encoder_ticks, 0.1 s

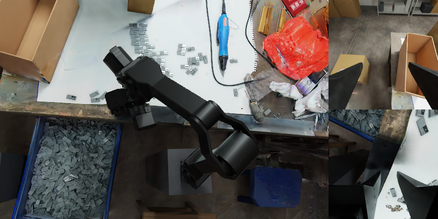R joints 40 95 58 -55 0 -66, 206 -137 44, -2 -2 -100, 96 28 -2, 30. L joints 0 69 74 -44 0 1, 350 307 291, 77 0 -64, -1 -100 -1, 85. Camera 16 -80 803, 22 -18 -96, -3 -98 18
2506,3127,2711,1425,2049,1298,30,2045,2834,2886,1547,2048,2057,85

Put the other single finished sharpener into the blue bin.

2355,3115,2699,1427,2056,987,29,2045,2834,2886,1547,2048,2057,85
